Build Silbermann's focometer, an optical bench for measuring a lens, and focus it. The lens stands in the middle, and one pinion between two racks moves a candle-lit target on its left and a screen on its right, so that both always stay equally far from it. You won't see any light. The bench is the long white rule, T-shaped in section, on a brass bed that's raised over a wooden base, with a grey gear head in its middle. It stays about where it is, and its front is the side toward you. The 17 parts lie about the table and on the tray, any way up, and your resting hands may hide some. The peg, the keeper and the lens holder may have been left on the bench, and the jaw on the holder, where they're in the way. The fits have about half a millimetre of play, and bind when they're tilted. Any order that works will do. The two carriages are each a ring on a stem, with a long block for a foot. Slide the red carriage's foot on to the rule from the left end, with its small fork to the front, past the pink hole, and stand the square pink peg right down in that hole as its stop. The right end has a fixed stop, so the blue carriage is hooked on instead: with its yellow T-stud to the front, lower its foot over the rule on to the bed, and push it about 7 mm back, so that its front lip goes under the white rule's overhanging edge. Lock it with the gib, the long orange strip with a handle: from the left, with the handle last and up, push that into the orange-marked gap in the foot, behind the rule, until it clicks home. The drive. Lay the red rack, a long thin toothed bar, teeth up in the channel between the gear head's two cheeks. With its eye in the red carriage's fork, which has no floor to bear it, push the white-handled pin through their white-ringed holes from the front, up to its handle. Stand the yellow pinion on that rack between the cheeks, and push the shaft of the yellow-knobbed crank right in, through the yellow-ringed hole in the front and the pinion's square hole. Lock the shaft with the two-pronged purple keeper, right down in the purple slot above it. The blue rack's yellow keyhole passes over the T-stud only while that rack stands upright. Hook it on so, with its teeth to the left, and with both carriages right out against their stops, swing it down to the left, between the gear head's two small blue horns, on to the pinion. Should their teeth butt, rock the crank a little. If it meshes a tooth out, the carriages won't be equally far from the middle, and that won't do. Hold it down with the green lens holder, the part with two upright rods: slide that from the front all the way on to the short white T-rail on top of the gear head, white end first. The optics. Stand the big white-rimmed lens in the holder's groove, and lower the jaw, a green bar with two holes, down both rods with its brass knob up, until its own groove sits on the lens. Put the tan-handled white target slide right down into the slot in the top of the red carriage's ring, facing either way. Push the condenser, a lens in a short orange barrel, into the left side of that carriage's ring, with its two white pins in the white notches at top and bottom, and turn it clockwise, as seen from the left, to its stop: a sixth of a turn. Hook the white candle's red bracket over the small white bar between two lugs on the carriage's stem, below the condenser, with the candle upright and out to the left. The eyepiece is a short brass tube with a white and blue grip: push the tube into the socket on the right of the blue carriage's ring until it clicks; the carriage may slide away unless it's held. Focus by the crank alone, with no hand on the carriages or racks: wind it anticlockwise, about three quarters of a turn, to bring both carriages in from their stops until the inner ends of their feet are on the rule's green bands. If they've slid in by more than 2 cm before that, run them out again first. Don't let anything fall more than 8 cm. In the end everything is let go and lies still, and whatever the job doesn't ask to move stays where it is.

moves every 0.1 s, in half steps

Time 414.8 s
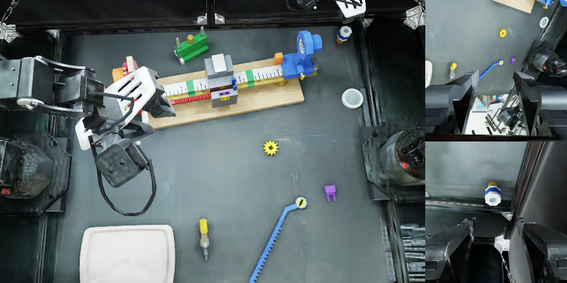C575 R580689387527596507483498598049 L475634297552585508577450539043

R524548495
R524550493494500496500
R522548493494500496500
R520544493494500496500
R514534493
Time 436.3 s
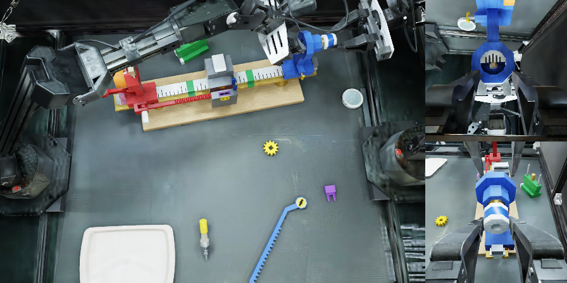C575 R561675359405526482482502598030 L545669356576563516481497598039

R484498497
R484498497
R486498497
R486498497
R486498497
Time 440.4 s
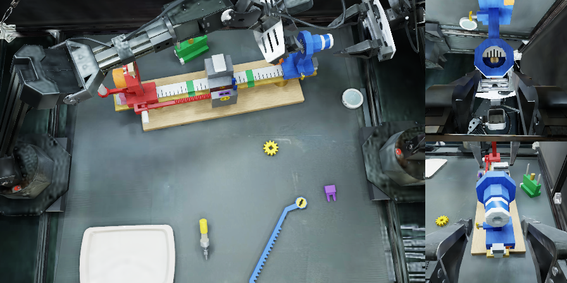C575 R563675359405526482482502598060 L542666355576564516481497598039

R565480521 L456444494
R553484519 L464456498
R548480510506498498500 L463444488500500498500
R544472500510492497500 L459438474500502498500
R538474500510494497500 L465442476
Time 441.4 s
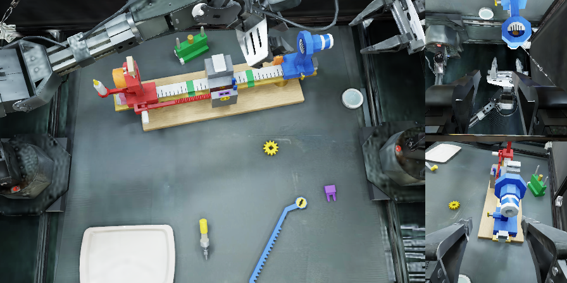C575 R573667355409534474470491595060 L533647342577562512487497599039

R472482461522480495500 L499430446502508492500
R479488471514486497500 L500438462504506492500
R482490469514486495500 L498438458502506492500
R478488463520484495500 L496436452502506494500
R476486459522482495500 L495430444502506492500
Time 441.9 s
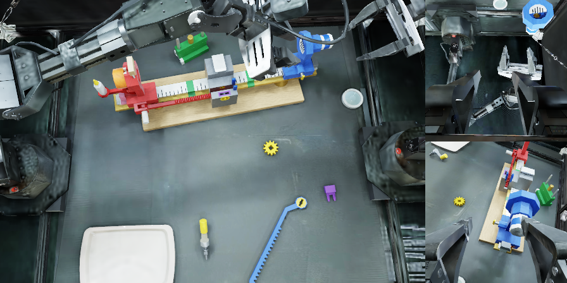C575 R568664348414541468458480588060 L534637331580560508493497600039

R473486449526476495500 L493428436502508492500
R473482445528474495500 L493428436502508492500
R480488457520480497500 L492444460502506494500
R480488453522480499500 L491456474502504496500
R481488447526476497500 L491466484
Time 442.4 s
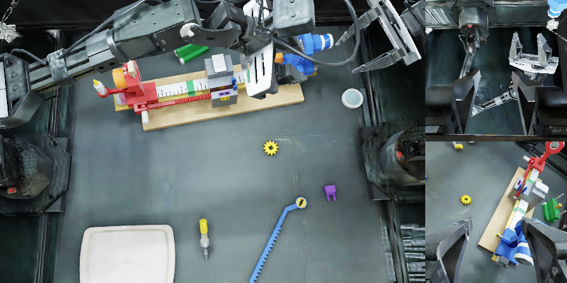C575 R563660338422550463443466575060 L533629319581558503498496600039

R477490437530472496500 L492472492
R477494435528472493500 L492478496
R479514443523476485500 L494482502
R478530451517480477500 L494484506
R476550461512484467500 L494486506
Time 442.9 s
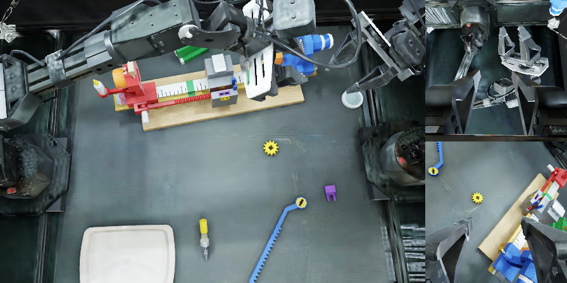C575 R558662326436565459426462556060 L533628318581558503499496600039

R474562467510486462500 L494486506
R472568469514486461500 L494486506
R467568470520488463500 L494486506
R464562468528486467500 L494486506
R460558466531484472500 L496490506
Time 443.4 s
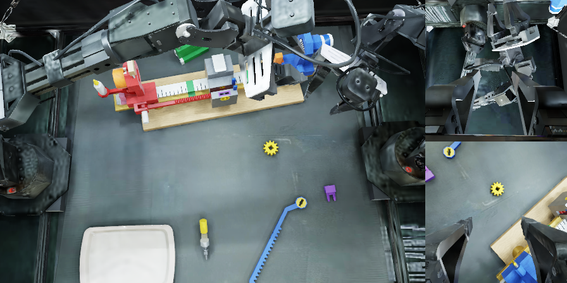C575 R552676318461585465413479544060 L533626318582558504498496600039

R452550462535484482500 L498496506
R446542459539482490500
R459526474528486495500
R459522470524488499500
R453524470524494501500
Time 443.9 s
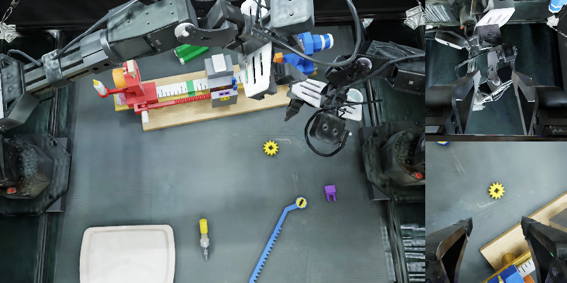C575 R543683310471594481408478532060 L533626318582557504498496600039

R451528469518500499500
R461528476510506497500
R476530507501522490500
R483532523493532486500 L498502504
R489534527489536483500
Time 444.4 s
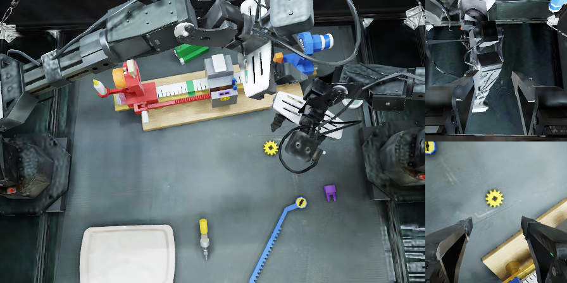C575 R538691307477596486411485542060 L533625318582557504498496600039

R492534530489536483500
R497544520489534485500
R499552514489532485500 L500504502
R497538510493520490500
R498536504496512494500
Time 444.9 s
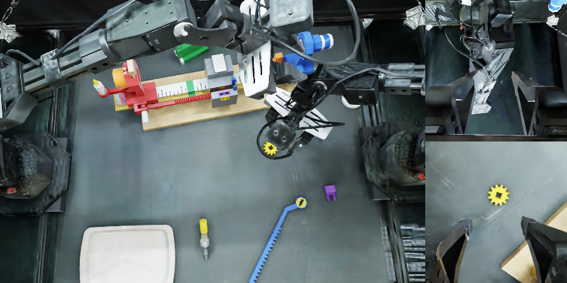C575 R538700310485597482421499561060 L533625318582557504498496600039

R494536500498508498500
R496538496498506498500
R496534496
R498524496
R498520494
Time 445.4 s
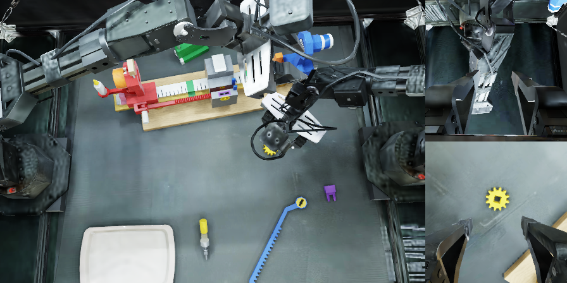C575 R537706310485597482424500565060 L532625318582557504498496600039

R498518494
R498518496
R498520496
R498516496
R496508498500500500500
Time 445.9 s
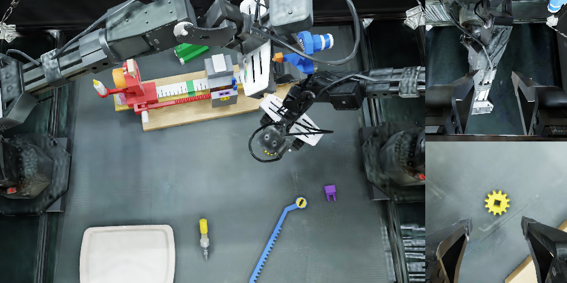C575 R536709309485597482424501565060 L532625318582557504498496600039

R496504502
hold
R496498502
R496498504
R494498504
R494498504
R494498504
R494498504
R494498504
R494498504
R494498502
R496498502
hold
R496498502
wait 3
R498504502
R500510500498500502500
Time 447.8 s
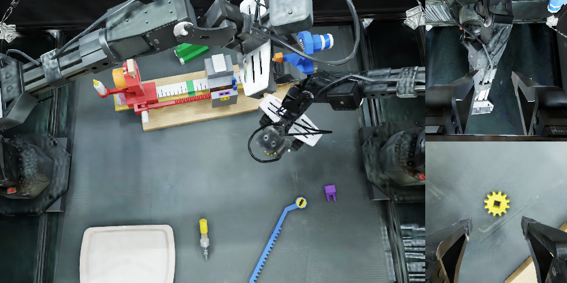C575 R536710309485597481424501565060 L532625318582557504498496600039

R502514500496502500500
R502518500494502500500
R502520500
R504520498
R504518496496502498500
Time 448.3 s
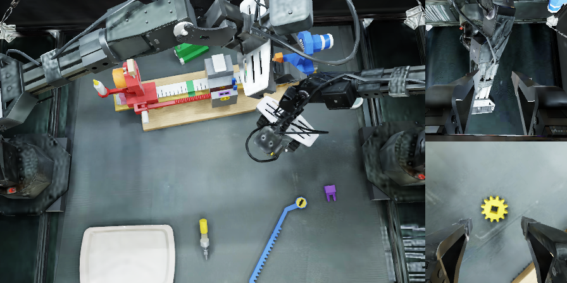C575 R535712309484596479424502565060 L532625318582557504498496600039

R506518494
R506518492
R506518494
R506520492
R508518494
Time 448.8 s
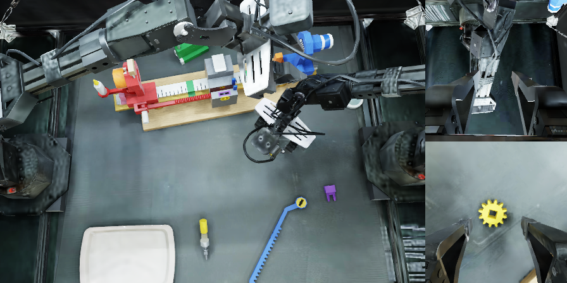C575 R534715309484596478425502566060 L532625318582557504498496600039

R508518492
R508520492
R508516490
R508516490
R508516490
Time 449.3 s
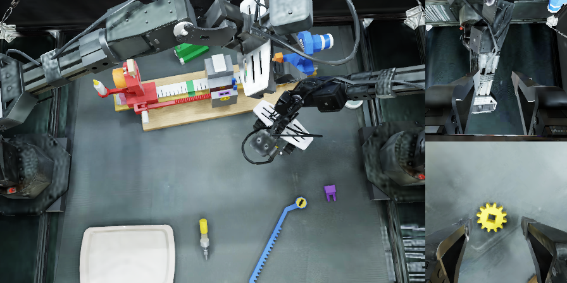C575 R533718308484596478425502566060 L532625318582557504498496600039

R508516492
R508514492
R510512493
R508508492
R510506495
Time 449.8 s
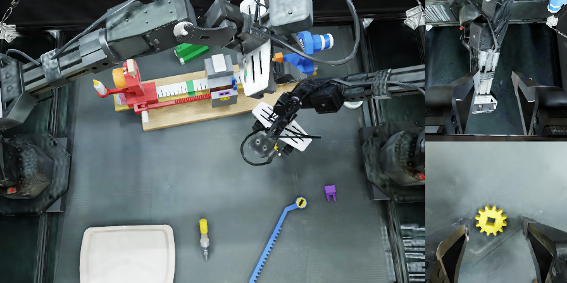C575 R533719308484596478425502566060 L532625318582557504498496600039

R510506495
R510506495
R510504495
R510504495
R510504495
R510504495
R510504495
R510504495
R508504494
R506502496
R504502498
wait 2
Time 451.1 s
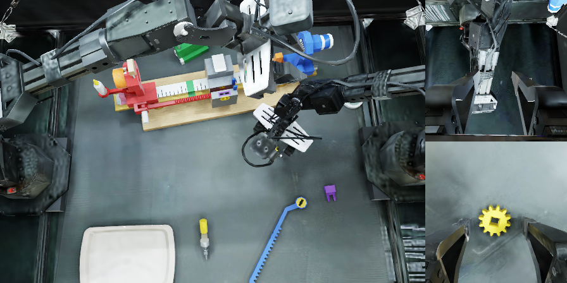C575 R534720307485596478424503565060 L532625318582557504498496600039

R502500498500498502460
R502500498500498502460
R500500500500500500460
R500498500500502500462
R500498500502500500462
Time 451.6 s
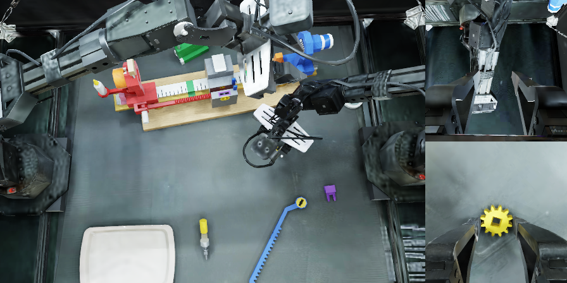C575 R534720307485596478424503565039 L532625318582557504498496600039

R500500502500500500462
hold
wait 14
R498482498 L495516474504504506500
R496464498500500502490 L491530445509508512500
R492458500 L489528439507508512500
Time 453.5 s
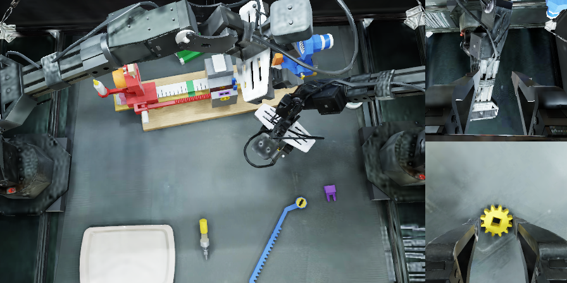C575 R535718306486596477424504565039 L532629315579561505499493600039

R486460493498498506490 L490526423509510512495
R485464485492494506490 L488528421513510513495
R485466481490494503490 L486532419515512515500
R481470471484492503490 L484534415515512515500
R480476463480488505490 L480534417517512515500
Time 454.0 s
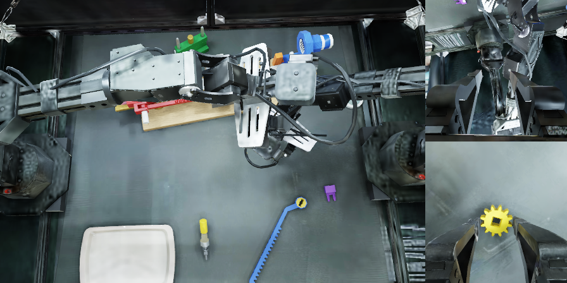C575 R534713302486594468421509560039 L529636300573568506507484598034

R480482457476488505490 L478534417517512515500
R485490471484492501490 L483522443511508511500
R481486471484492503490 L479520445514508509495
R476480465480490507490 L475524441518508509495
R474478457474488509490 L470528426521510511500
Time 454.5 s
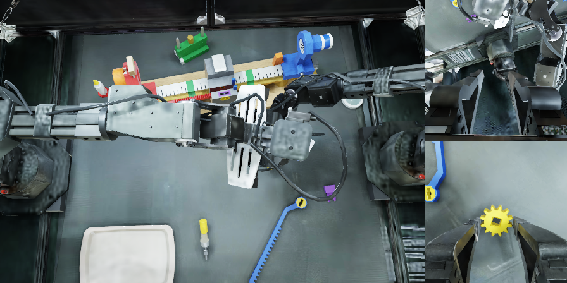C575 R531710294487588454416515552039 L525642287568573509515474595030

R482484469482492507490 L479520437516510509500
R481482473484494507490 L475518441516510507500
R479480473484494507490 L469522442520508507500
R476478469482492509490 L464524430524510509500
R479480473484492507490 L458522418528514507495
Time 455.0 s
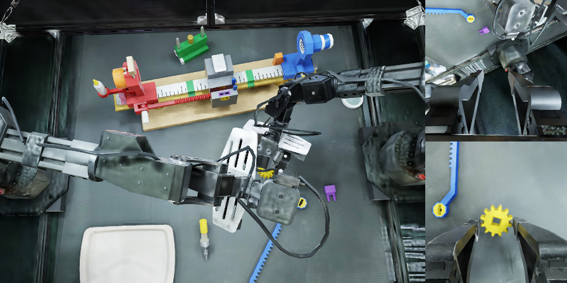C575 R528707288486580442412517545039 L520648274564575515523462589029

R483482479488494505490 L456520420528514505495
R485486483490496505490 L458516428528514503500
R489488489494498506490 L456512430530514502500
R490492493 L454512430530514500500
R492494498 L455508436528514499500
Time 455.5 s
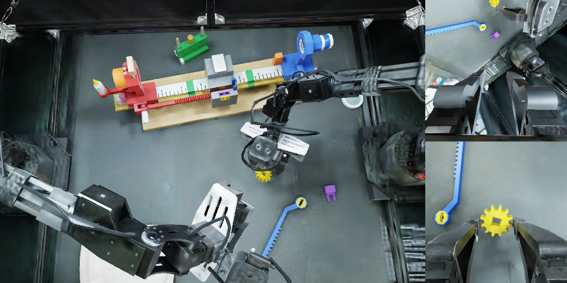C575 R527705286485577438411517542039 L511652258564573524533446577025

R492494498 L461522438532512500500
R494494498 L467538444536510500500
R494494498 L478534459526506501500
R494494498 L497550482524498501500
R494494498 L514558507526488499500
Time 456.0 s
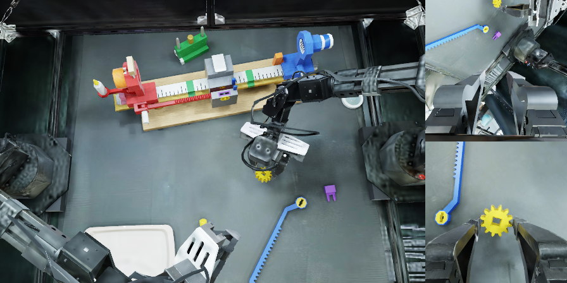C575 R527705286485577437411517542039 L506657250566567534535432565025

R494494498 L527570527526480499500
R494494500 L532570538524478499500
R494496500 L536564546520476499500
R496498500 L535562554518476497500
L533562556518476495500
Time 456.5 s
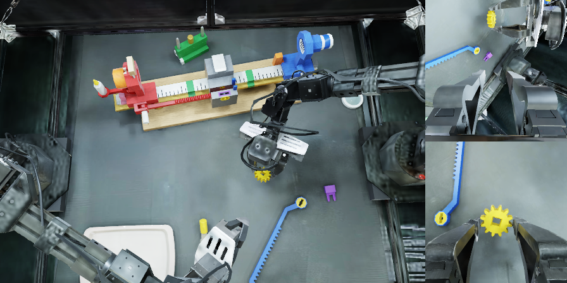C575 R526705286485576437411516542039 L512671258559560553525423559025

L531564552520476497500
L528568547520478497500
L524566547520480495500
L522564547520480495500
L516542535516486497500
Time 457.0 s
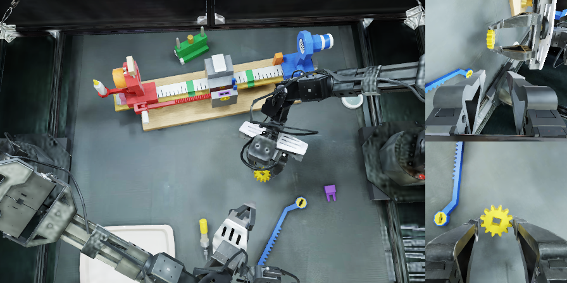C575 R526704286484576437411516542039 L517686267551552568515416552025

L512536531514488497500
L513532529512490495500
L511534529512490495500
L509528526510492497500
L507520522510492497500
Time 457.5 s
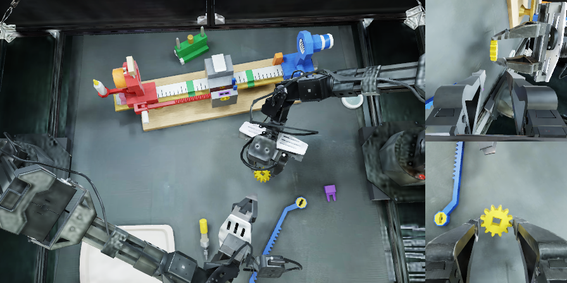C575 R526704286485576437411516542039 L519693272547547575511413548025

L507512516508494496500
L505512514508494496500
L505510512506496496500
L505512514506494496500
L505512516506494496500
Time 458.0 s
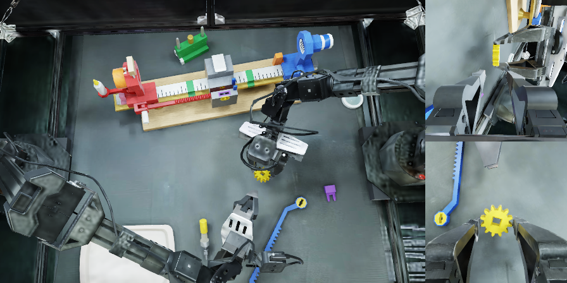C575 R526705286485576437411516542039 L520696274546544577509411545025

L503510514506496496500
L502504508506498498500
L500502506
hold
hold
hold
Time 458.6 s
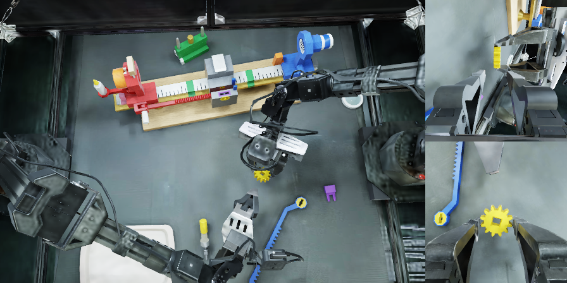C575 R526705286485576437411516542039 L520697275545543578508411544025

hold
hold
hold
hold
hold
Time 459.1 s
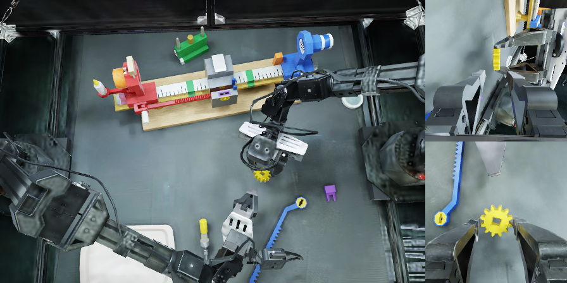C575 R526705286485576437411516542039 L520697276545541579508410543025

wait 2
L504502502502498498500
L508504506
L512506509504498498500
L507506510
L507504512
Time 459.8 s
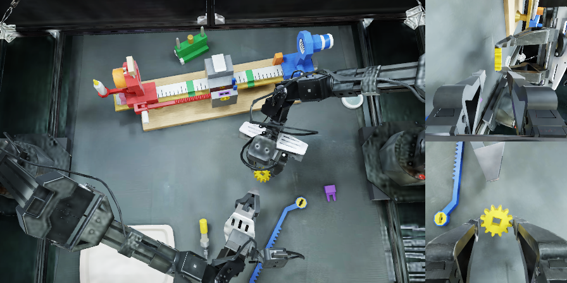C575 R526705286485576437411516542039 L521699277545539580507409541025

L509502514502500498500
L507504514
L509504514
L509506516
L507504512
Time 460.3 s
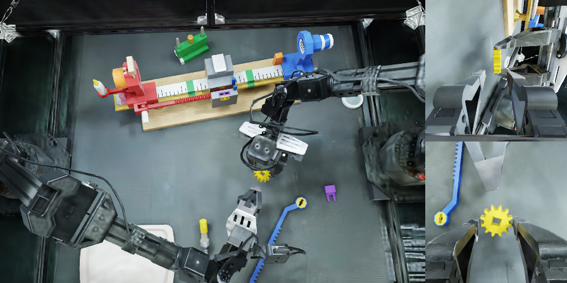C575 R526705286485576437411516542039 L522700279545538581507408540025

L507504512
L509506514
L507504514
L509502514
L509504514
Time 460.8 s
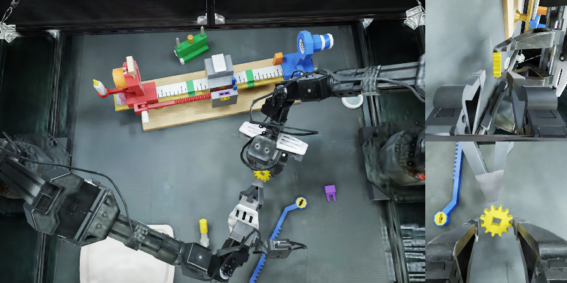C575 R526705286485576437411516542039 L523701281545538581507408540025

L507504512
L507504512
L507504512
L507504512
L505502510
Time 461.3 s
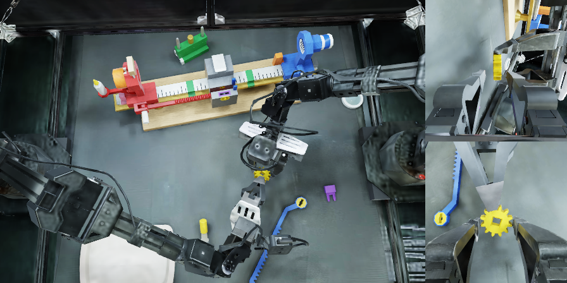C575 R526705286485576437411516542039 L524702283545538581507408540025

L504498506
L504498504
hold
hold
hold
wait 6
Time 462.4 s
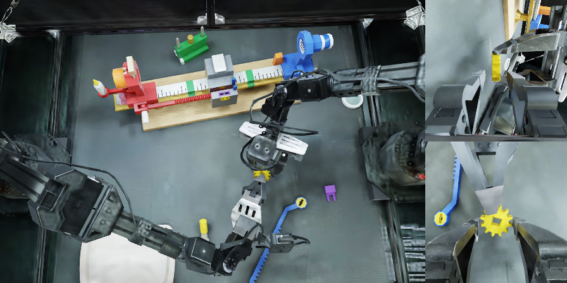C575 R526705286485576437411516542039 L525702284545538581506409540025

L500500498502500500475
L500498500500500500475
L500500500500500500488
L498500500502500500491
L498500500500500500491
L498500500500500500491
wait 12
R500498498500500500514
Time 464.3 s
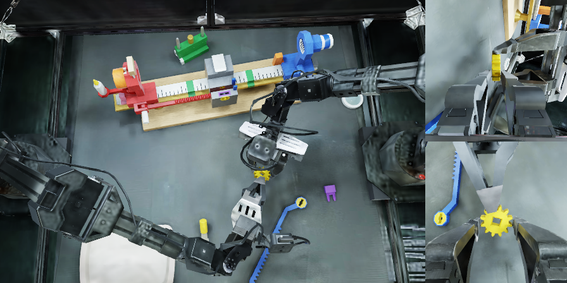C575 R526705286484576437411516542039 L525702284545538581506408540010

R500498498500500500514
R502500498500500500511
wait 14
L504500502
L506500500
hold
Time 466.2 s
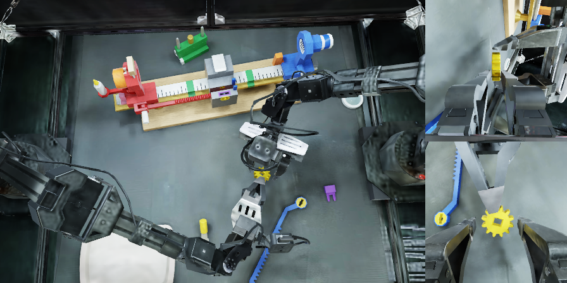C575 R526704286484576437411516542051 L525702284545538581506409540010

L502502500
hold
L498502502
L495478484496500498491
L492454468492498496491
L488434453488498493491
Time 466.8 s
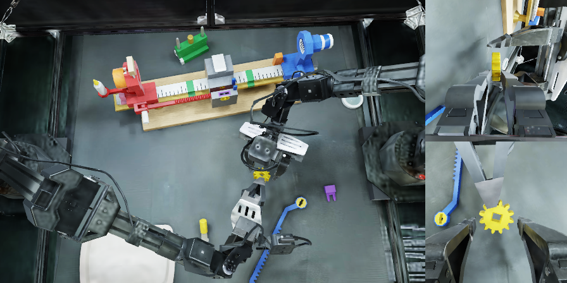C575 R526704286484576437411516542051 L524698282544540580504410543010

L492446458492500496491
R510498491 L484448453490500497491
R521494479 L476452451488500499491
R525494475502498502500 L475446449486498499491
R527496475 L471444442484500499491
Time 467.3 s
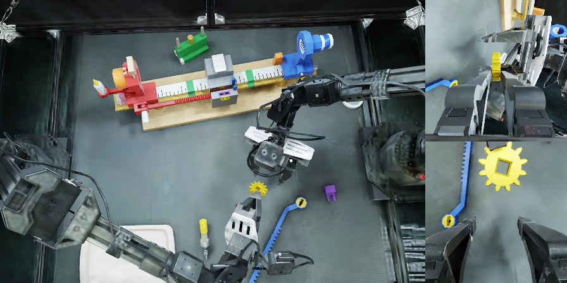C575 R529704282485576437410516541051 L520686272544546577502414550010

R527502475 L467446442484500501491
R527504477500502500500 L467444444484500501491
R513506481502506500500 L465444444482502501491
R503506488504510502500 L463444442482502503491
R497508490504510502500 L461444444482504503491
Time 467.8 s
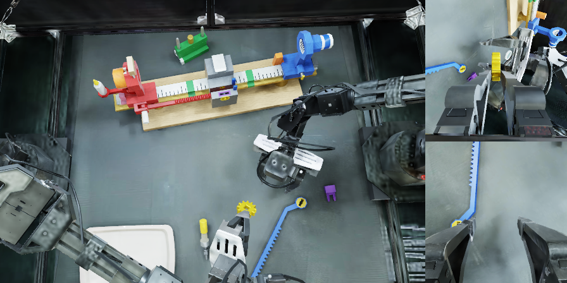C575 R532704278482577439411513544051 L512674260543556570503421561010

R498506494502508502500 L474464461488502501491
R484506503504512504500 L472464463488504503491
R472506509508518506500 L466460458486506505491
R463508510510522507500 L458450450484506505491
R474506507506516504500 L470464458488506503491
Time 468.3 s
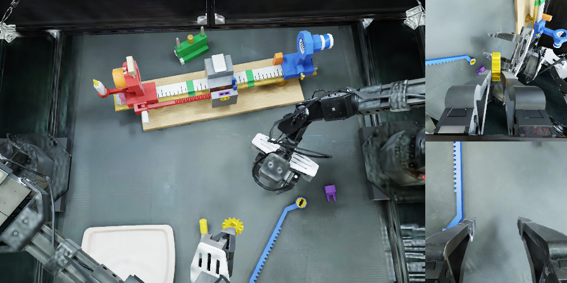C575 R528705278472579445416507553051 L505665252543564563507428569010

R469508512506516504500 L468466458488506503491
R461508518508520506500 L464464460486508505491
R449510521510526508500 L454452452482508505491
R461508514508518504500 L468466462488508503491
R463508514506518504505 L464468460488508505491
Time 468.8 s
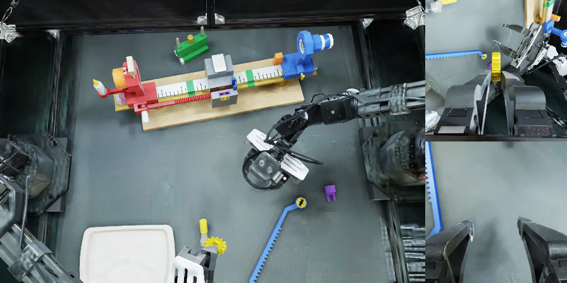C575 R521705281461580454424500565052 L496657244544572554512436576010

R457504520508522506505 L460466460488510507491
R453502524510526508500 L450456457484512507491
R463502518508518506500 L464468464488510505491
R465500520506518506500 L462468466488510505491
R461498524508522508500 L456468464488512509491
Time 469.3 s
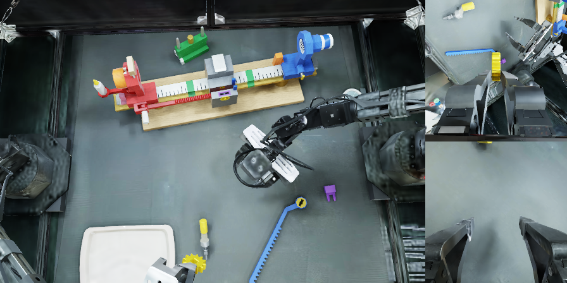C575 R514705285450579465434492575055 L487648237544579543519445581010

R455498528508528508500 L448458459484514509491
R465498520506520506500 L462472466490512505491
R467496522506520506500 L460472468490512505491
R465496528508524508500 L454470468488514509491
R460494530509526510500 L448464465486516509491
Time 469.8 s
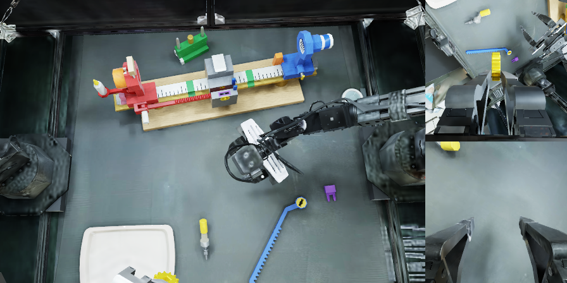C575 R508704290441577478449484584055 L476639231542585531528455585010

R458490536509532510505 L461466486483512511491
R456486544511538513505 L478472507483508513491
R460484546511538513505 L510488539487500513491
R464484542511534513500 L537504560491492512491
R470486537509528510500 L543512560493490510491
